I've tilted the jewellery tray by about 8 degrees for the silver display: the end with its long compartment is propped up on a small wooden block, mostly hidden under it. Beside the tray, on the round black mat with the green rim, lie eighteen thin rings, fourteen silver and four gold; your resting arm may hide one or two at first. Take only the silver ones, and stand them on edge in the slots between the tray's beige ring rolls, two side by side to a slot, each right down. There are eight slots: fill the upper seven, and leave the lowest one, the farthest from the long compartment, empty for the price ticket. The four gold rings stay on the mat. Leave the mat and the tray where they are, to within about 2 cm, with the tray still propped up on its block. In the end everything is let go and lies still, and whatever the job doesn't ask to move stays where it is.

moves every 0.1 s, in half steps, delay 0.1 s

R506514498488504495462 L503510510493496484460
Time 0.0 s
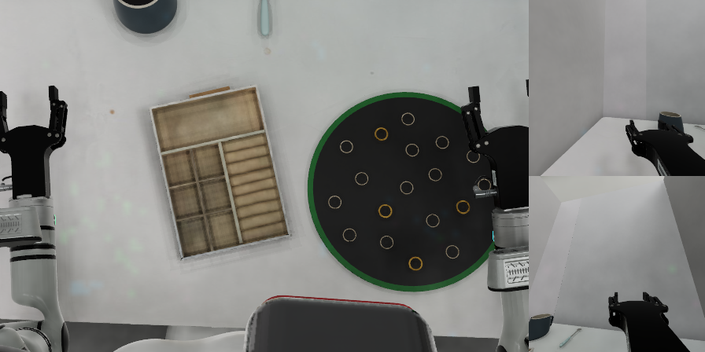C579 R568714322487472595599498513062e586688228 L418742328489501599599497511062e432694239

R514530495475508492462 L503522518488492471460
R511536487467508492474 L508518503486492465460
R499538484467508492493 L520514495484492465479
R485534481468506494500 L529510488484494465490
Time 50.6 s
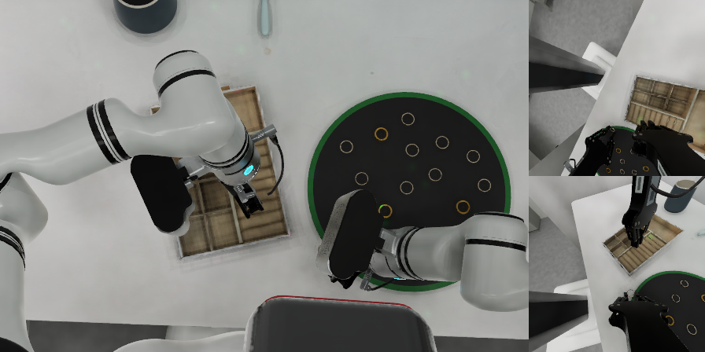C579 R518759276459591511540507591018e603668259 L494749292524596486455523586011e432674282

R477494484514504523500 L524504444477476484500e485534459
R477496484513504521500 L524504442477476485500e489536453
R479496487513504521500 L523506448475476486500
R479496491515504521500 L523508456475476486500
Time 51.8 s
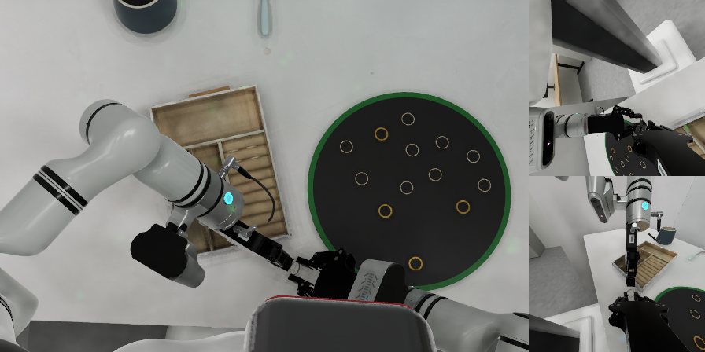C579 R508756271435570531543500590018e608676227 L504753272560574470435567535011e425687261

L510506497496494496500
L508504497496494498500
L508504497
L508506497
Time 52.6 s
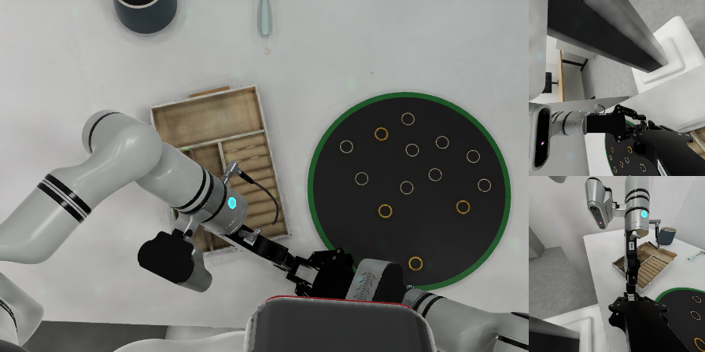C579 R507756271435570531543500590018e608677227 L506755271562572470435569531011e426688259

hold
L500502500500500500489
L500502500500500500489
hold
hold
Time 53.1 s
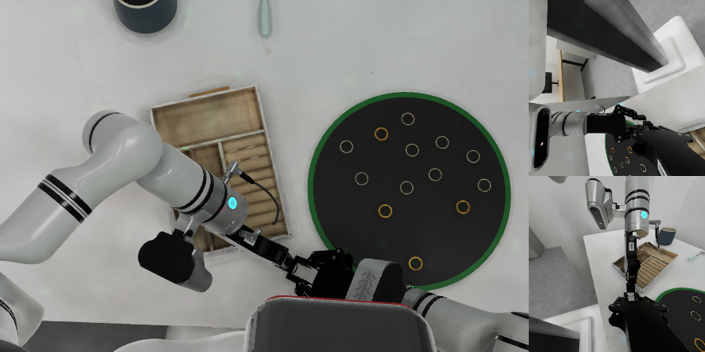C579 R507756271435569531543500590018e608677227 L507755271562572470435569531001e426688259

hold
hold
R502500500500500500514 L500500500
R500498500500500500506 L500498500
R524500502499502492500 L490494507506508504499
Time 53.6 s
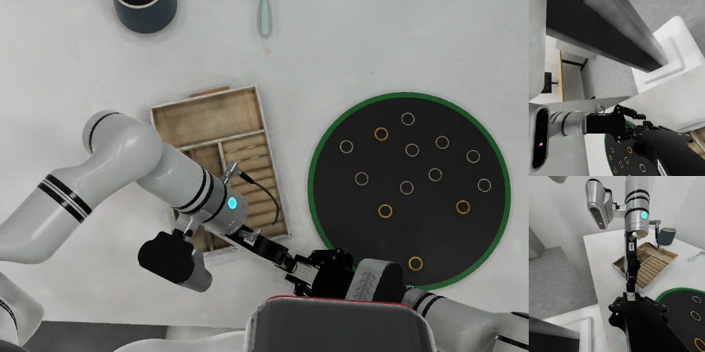C579 R507756271435569531543500590024e608676227 L506755272562572470435569531001e426688259

R550502505499504484500 L481490513513516509499
R567506514499506480500 L481490521517518513499
R571506519497506480500 L484490525517518513499
R570504525497504482500e528470532 L486490527517518511499
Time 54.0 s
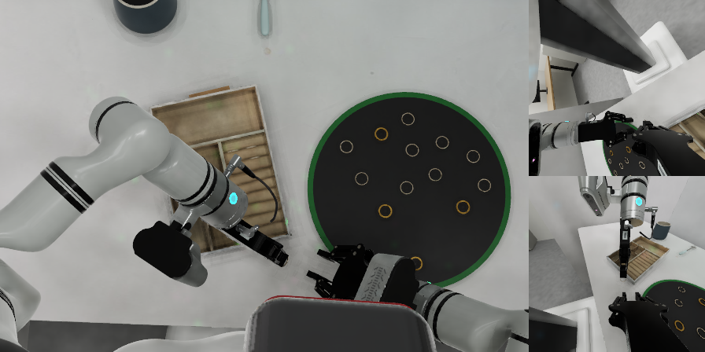C579 R517756273444576532546496589024e611674228 L503754274554579471434561543001e426686263

R570504527497504482500 L486490527517518511499
R570504527497504482500 L488490527515518513499
R568504528497504482500 L490490529515518513499
R568504530497504482500 L492490531517520513499
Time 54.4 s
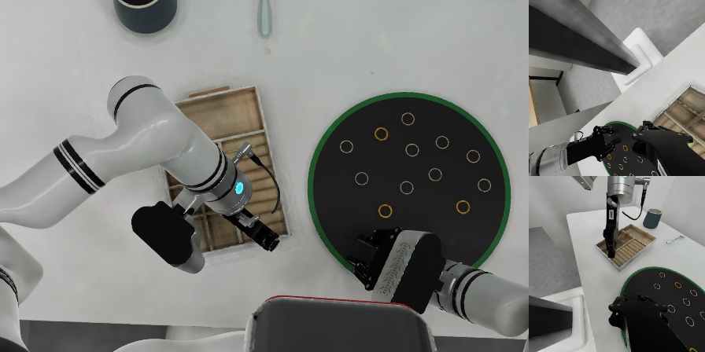C579 R531757278454583532548493588024e615668234 L500752280543586474435550557001e428683270

R568504532495504482500 L492492529517520513499
R568504532495504482500e514454559 L494492530517518511499
R568506534495504482500e512452561 L494492530517518511499
R570506533493500482500 L494492530517518513499
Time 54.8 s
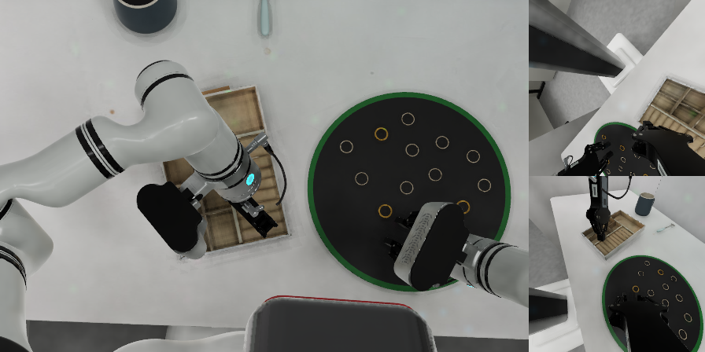C579 R543758284465589530549491586024e618660244 L498751285532592479440537571001e432680277

R570506533491502485500 L496492530515518513499
R569504536493502484500 L496494530515518511499
R568506534491502485500 L496496530517520511499
R564506532491500485500 L496496530517520513499
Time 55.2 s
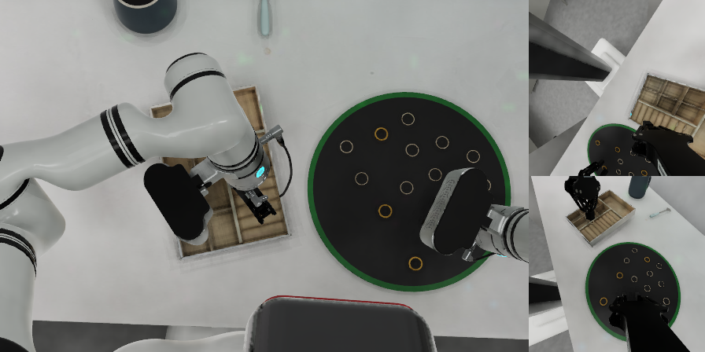C579 R557759291476594524549491587024e619650255 L496751292521597486447523581001e436676282

R562504534491500485500 L500496530515518513499
R550504529489500487500 L500496530515518511499
R544504527489500487500 L500498530517520511499
R533504520487500487500 L498502530517520513499
